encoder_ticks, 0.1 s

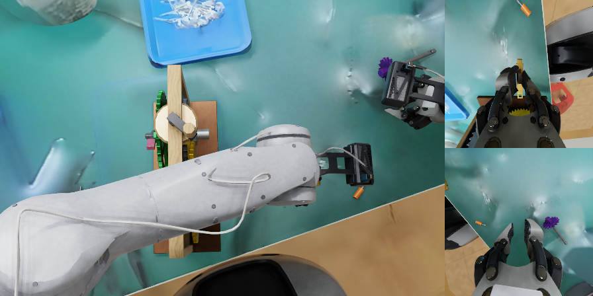R joints -70 -7 49 -98 -38 -35 21, 362 -363 126, 30 45 -84, 84 -54 1, 22. L joints 11 -97 17 -75 23 -16 -53, 272 -165 102, -7 -27 -96, -97 25 0, 6. Camera 233 5 946, 17 -5 -98, -30 -96 0
1247,1970,2601,938,1621,1648,2284,22,2172,939,2245,1200,2309,1864,1450,6

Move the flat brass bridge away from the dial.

1247,1970,2601,938,1621,1648,2284,22,2222,908,2240,1272,2353,1835,1458,0
